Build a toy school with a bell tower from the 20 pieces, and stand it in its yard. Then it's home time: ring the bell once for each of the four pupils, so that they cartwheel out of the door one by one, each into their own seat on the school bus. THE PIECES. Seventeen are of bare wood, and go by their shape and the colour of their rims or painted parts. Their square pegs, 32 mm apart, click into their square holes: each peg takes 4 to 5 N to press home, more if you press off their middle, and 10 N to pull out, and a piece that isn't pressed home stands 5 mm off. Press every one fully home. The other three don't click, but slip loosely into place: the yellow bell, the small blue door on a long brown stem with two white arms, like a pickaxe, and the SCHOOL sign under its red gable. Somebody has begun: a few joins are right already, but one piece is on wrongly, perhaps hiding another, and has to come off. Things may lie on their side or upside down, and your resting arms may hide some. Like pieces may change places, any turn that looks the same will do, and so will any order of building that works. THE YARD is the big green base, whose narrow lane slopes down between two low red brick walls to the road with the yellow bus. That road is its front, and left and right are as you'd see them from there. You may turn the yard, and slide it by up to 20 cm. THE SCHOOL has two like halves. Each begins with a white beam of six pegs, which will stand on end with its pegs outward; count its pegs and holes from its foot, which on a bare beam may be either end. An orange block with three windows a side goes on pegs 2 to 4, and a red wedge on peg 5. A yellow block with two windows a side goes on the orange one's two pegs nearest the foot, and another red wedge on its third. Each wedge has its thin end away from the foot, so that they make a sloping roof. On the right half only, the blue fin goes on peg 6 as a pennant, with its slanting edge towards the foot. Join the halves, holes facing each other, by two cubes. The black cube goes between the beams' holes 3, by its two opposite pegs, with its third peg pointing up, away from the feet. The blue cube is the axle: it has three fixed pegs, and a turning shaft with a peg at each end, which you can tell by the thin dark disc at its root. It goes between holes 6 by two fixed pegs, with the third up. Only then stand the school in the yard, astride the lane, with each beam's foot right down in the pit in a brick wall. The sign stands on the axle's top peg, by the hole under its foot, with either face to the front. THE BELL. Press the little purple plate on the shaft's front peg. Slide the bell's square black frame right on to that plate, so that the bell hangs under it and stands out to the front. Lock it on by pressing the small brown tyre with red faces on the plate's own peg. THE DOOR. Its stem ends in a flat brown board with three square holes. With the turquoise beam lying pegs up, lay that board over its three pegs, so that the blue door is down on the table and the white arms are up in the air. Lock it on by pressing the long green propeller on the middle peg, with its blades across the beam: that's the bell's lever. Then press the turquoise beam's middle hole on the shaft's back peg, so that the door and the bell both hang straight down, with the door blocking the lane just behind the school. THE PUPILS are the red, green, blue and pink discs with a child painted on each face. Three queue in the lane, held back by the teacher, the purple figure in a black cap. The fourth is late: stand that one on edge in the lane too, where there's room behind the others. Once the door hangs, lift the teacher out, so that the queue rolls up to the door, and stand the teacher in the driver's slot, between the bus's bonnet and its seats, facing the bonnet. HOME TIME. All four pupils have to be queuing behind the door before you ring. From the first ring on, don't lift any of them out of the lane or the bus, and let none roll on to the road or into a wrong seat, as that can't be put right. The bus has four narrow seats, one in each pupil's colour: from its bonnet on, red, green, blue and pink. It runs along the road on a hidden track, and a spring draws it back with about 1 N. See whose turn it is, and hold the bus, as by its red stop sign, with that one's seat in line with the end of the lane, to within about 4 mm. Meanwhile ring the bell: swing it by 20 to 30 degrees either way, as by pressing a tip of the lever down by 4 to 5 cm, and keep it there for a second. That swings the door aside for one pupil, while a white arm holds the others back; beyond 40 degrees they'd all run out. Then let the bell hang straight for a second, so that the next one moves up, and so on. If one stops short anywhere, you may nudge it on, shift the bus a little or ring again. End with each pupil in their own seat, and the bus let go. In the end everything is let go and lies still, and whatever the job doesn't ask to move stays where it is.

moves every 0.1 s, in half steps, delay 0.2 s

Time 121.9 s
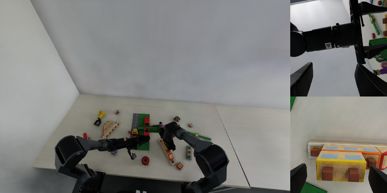C546 R545706336501600501542501409082 L514672330596501528493598521056

R522458476500492500500 L494468581482474495500
R538480465498488500490 L490464581481474493505
R551502450498484498490 L486458581483472491505
R556516442496482498495 L484456581483474491500
R554522440496482498487 L480452580483472489500
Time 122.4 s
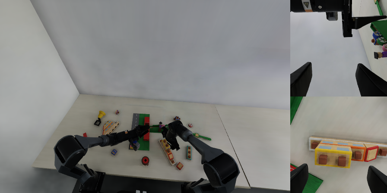C546 R550698330500600502548502412073 L513667346590503544493599508060

R552526442500480500487 L476450580481472487500
R546526447502482502493 L475452574483474487500
R542532447502482502486 L473452572481474485500
R540536445502482502487 L469452570481474485500
R535536449502482502493 L468456564483476485500
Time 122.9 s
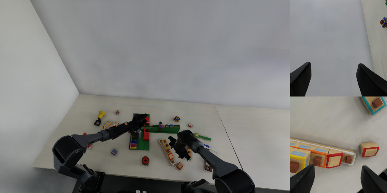C546 R561702316501600499560498420054 L509660361581503559500600495060

R533544450502482502492 L465456567481474485500
R529550450502482502493 L461458569479472483500
R521544460502486502500 L466464557481476485500
R513546479504492502500 L460466559479474483500
R506550496 L453468566475472480500
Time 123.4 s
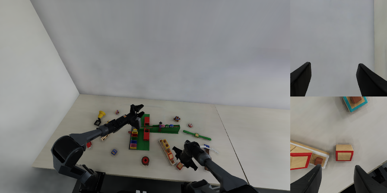C546 R568710304501600498570498428042 L502654375569506572511598482060

R502536502 L463474549481480485500
R500522504 L461480549479478483500
R500512502 L456484555475474482500
R502510500 L446488564470470478500
R502508500 L440492564468468476500
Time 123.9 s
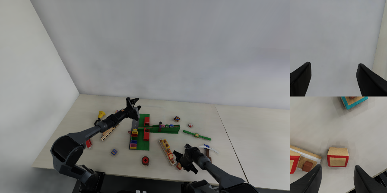C546 R568715303500600500571500429042 L495651385558510581525592471060

R502508500 L440498560468470476500
R500506500 L442502558468470476500
L442506554468470474500
L441510550468468474500
L441514544468468474500
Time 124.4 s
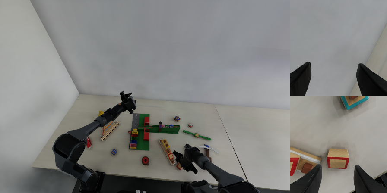C546 R568716303500600500571500429042 L483652397542521588546579459060

L441516542468470474500
L443518538468470474500
L442520536468470474500
L442524532468470476500
L444526530468468474500
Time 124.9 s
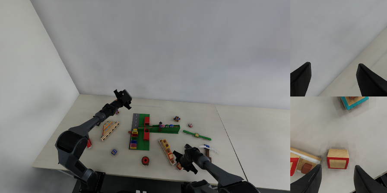C546 R568716303500600500571500429042 L472657406527536589567560456060

L444528526470468474500
L445530522470468474500
L445530520472470478500
L445532518472470478500
L447532514472468476500
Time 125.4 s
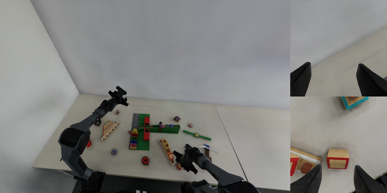C546 R568716303500600500571500429042 L461665411515551584584538462060

L449534510470468474500
L450536506470466474500
L450536504472468476500
L452536501472466476500
L454536499472466476500
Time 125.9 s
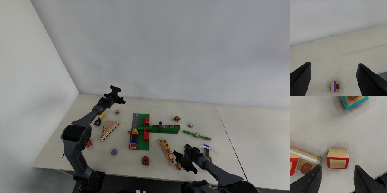C546 R568716303500600500571500429042 L451674413507567574596516477060

L456538495472466476500
L455540491472468478500
L457542489470468478500
L459542487470466478500
L463542483470466478500
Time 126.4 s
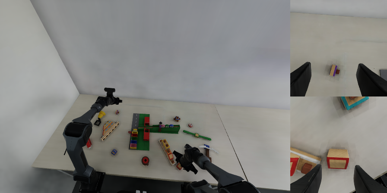C546 R568716303500600500571500429042 L442684412502580560600498498060

L465540480471466480500
L464540478471466480500
L466540476471466480500
L468542472471466482500
L470542470469468482500
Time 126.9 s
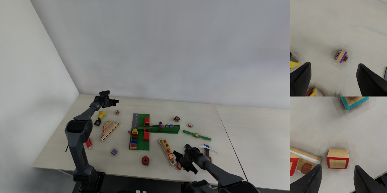C546 R568716303500600500571500429042 L435694407502591542596487524060

L474542468469468482500
L474540466469468482500
L477538464469466482500
L477538462469466484500
L479536461467466484500
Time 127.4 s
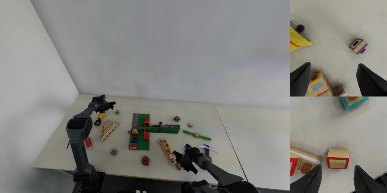C546 R568716303500600500571500429042 L429705400506597522586484549060

L481532459467468484500
L483528459467468486500
L485524461471470488500
L490514471477478490500
L492510474481482491500
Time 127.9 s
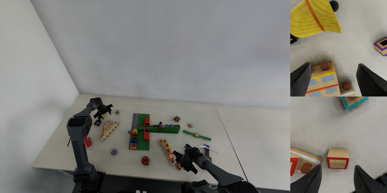C546 R568716303500600500571500429042 L425713393513599503570489570060

L494506478483484493500
L495506480483486493500
L495504482486486495500
L495500486488490495500
L495500486490490495500
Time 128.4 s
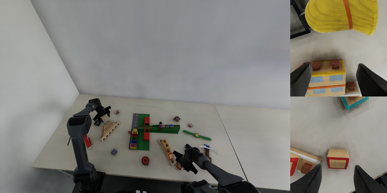C546 R568716303500600500571500429042 L424717388518598493561494579060

L495500484488490495500
L495500482488490495500
L497498486490492497500
L497494492494496498500
L498492496
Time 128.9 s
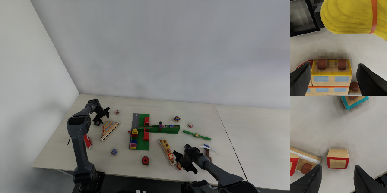C546 R568716303500600500571500429042 L424718386521597488556498583060

L498492498
L498492498
L498492496
L498494496
L498496498
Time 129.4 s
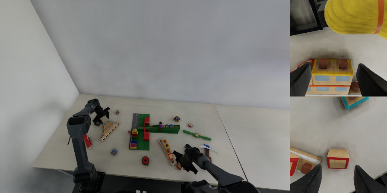C546 R568716303500600500571500429042 L424718386522597487555499583060

L498496500
hold
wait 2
R500512502 L504510500
R500522502 L506520498
R498526504 L508526497
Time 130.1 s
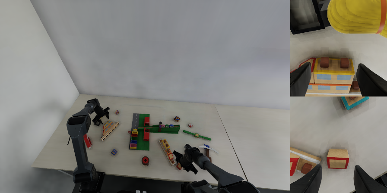C546 R569717303500600500571499429042 L424718385522597486555499583060

R498518506 L506524496
R498514506 L506526498
R498514504 L508526497
R500514502 L510526497
R500516502 L510528497
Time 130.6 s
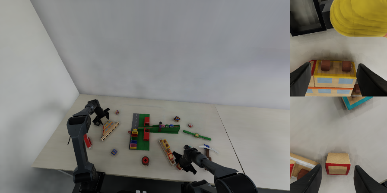C546 R568721303500600499571499429042 L424720385522597486555500584060

R498516502 L510528497
R498512504 L510526497
R498508504502502502460 L510520497500502500460
R500504502502502502460 L508514499500502500460
R500502502502500500470 L508512499500502500460
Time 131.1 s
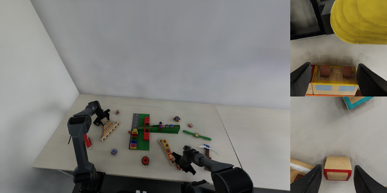C546 R568724304500600500570500429031 L424723384522597486554500584045

R500502502502500500470 L508512497500502500474
R500502502502500500470 L508510497500502500491
L506510498
L502506500
hold
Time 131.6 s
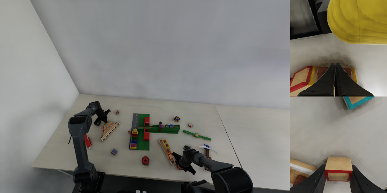C546 R568724304500600500570500429030 L425724384521597486555500584000

hold
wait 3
L500500500500500500540
L500500500500500500540
L500500500500500500540
L500500500500500500540
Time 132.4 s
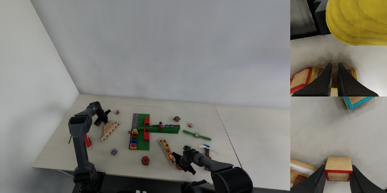C546 R568724304500600500570500429030 L425725384522597486554500584007

L500500500500500500540
L500500500500500500540
L500500500500500500540
L500500500500500500540
L500500500500500500540
R500480502 L500500500500500500496
R500460502
R496440506500490500490
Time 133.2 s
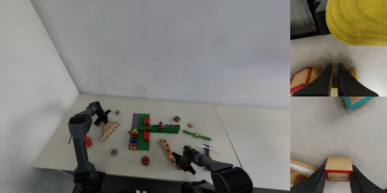C546 R568723304500600500570500429031 L425725384522597486554500584006

R493428513498480500490 L500500500500500500506
R489438521498466498490 L496478502500500500506
R486452525498456498490 L492454507500502500505
R500500500500500500490 L500500500500500500500
R500500500500500500490 L500500500500500500505
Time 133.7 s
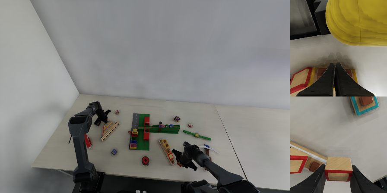C546 R567713307500600501579500439031 L425724384522597486555500584001

L498504498500500500505
R498494506
R498494506
R497478510502494500490 L494476504
R495462512502490500490 L489454509
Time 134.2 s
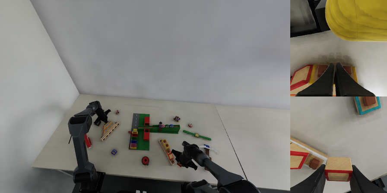C546 R567713306500600499579499439031 L425724384522596485555500584002

R491458521502476500490 L487440515506508502500
R487462521500466500490 L487432517512516503500
R486468523500458500490 L491446509514530505530
R484470525500454500490 L494462500512540505530
R482474525500452498490 L497476492510546505540
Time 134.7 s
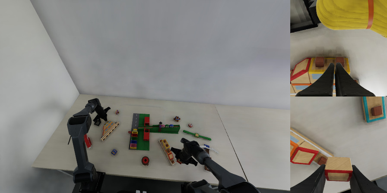C546 R565708310500600501587501452031 L425716387521597489560496580017

R482478525500450498490 L503482488510548505532
R482480525498452498490 L507486483508548505540
R480480525498452498490 L507486485511548507534
R480480525500452498490 L507486487511548507524
R480480525500452500490 L505486492513548507510
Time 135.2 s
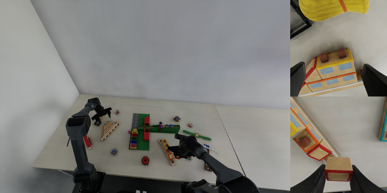C546 R562704316500600501598500482031 L426713384516598489582493556089

R478482524500452500490 L505488492512550505500
R478484524500450498490 L505488490512550505500
R476486524500450498490 L505490490510548505500
R476486526500452498490 L507490489511548507500
R474492524500454498490 L507490489511548507500
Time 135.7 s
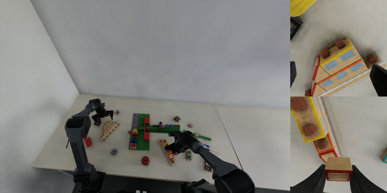C546 R557702321500600501599500516031 L428712382511599491596492526099

R472498524500454500490 L507490489511548507500
R473518516500466500490 L505490490510550505500
R475534512500480500490 L505492490510548505500
R481526509502490500490 L502492494508534505500
R488512507 L504492494508534505500
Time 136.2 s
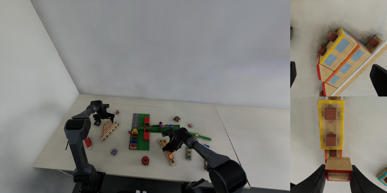C546 R552705324501600499591500541031 L430712379506600494599493492099

R494500504 L503492492508538505500
R498498502 L505494490508546505500
R498498502 L505498488508548505500
R498496502 L507502487508548505500
R498496502 L505504488509546507500
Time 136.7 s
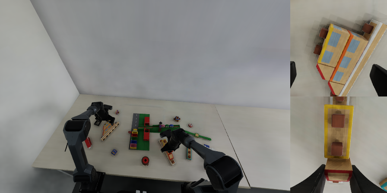C546 R551707324500600500591500542031 L431712376503600496594495466099

R498496502 L504508494508532505500
R500498502 L500510500506518504500
R500498502 L498510502504510502500
R500498502 L496512502504506502500
L498516500
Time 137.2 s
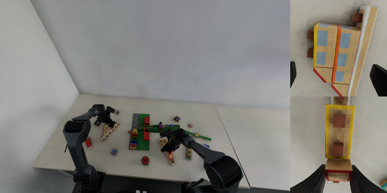C546 R551707324500600500590500543031 L432714375501600499585499448099

L498518500500504502500
L498514500
L498508500
L498504500
hold
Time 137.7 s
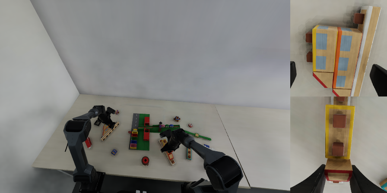C546 R551707324500600500590500543031 L432717375501600500585499447099

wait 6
R498500502
R496502502500502500490
R494504502
R494506504500504502490
R496506504
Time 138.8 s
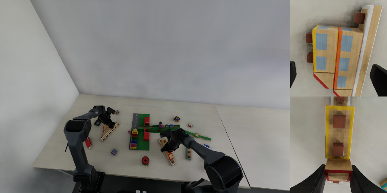C546 R551707324500600500591500542031 L432717375500600500584500446099

R498506502
R498506500
R498506500
R498506500
R498504500
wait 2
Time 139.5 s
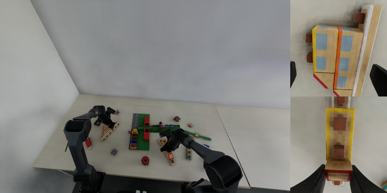C546 R550707325500600501591500542031 L432717375500600500584500446099

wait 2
R500504498
R500506498
R500508498
R502508498
R502508498
R502508498
R502508496
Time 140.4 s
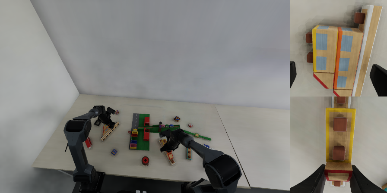C546 R550708325499600501591500541031 L432717375500600500584500446099

R502510496
R502510496
R502510496
R502510496
R504510496
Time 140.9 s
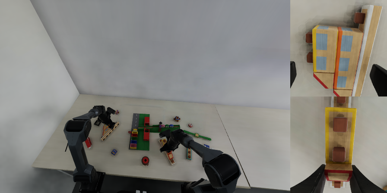C546 R550709325499600501591500541031 L432717375500600500584500446099

R504508496
R502506496
R502504496
R502504496
R504504496
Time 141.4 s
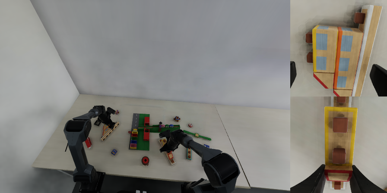C546 R550710325499600501591500541031 L432717375500600500584500446099

R504502496
R502502496
R502502496
R502502496
R502502496
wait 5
R502502496498500498508
R504506496
R504508494
R504508494
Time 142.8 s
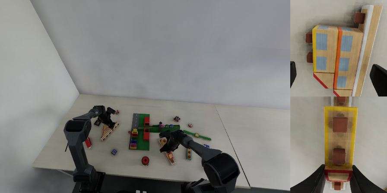C546 R550711325499600501591500541031 L432717375500600500584500446099

R504510494496500498500
R504510494
R503512492
R503514492496500496500
R503512492494500496500
